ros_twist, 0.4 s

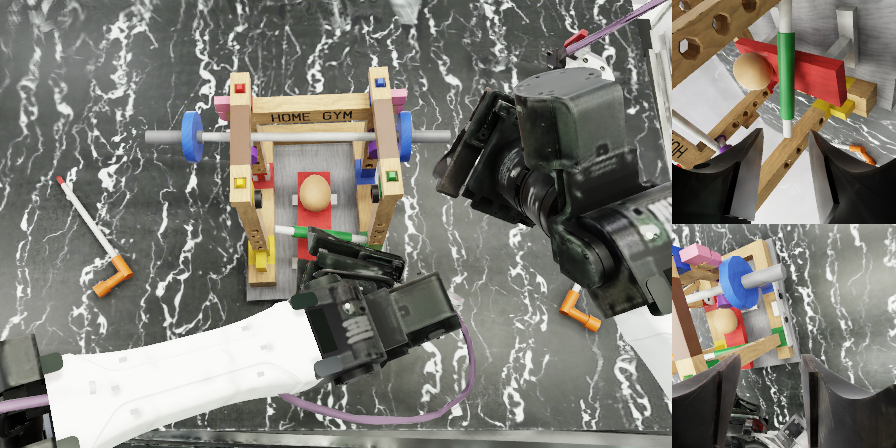R 322 -160 257, 67 16 -72, -16 -92 -36, 48. L 266 -5 138, 67 7 -74, -74 23 -64, 33. Camera 61 -27 803, 34 0 -94, 4 -100 2

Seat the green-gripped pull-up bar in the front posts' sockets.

right_twist: {linear: {x: 0.000, y: 0.000, z: 0.000}, angular: {x: 0.00, y: 0.00, z: 0.00}}
right_gripper: {position: 0.047}
left_twist: {linear: {x: 0.000, y: 0.001, z: 0.001}, angular: {x: 0.01, y: -0.01, z: -0.01}}
left_gripper: {position: 0.033}
